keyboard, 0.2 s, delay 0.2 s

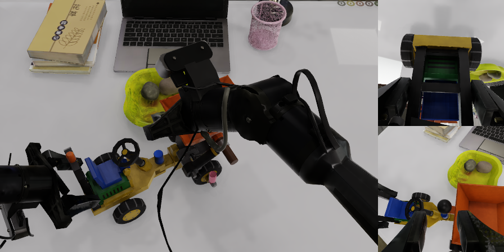R -25 492 359, -51 71 48, 79 18 58, 34. L -188 617 300, 63 69 36, -50 0 87, 66. Camera 726, 0 83 56, 100 0 0

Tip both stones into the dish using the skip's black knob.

R> x1 L> a8 r7 s4 z12
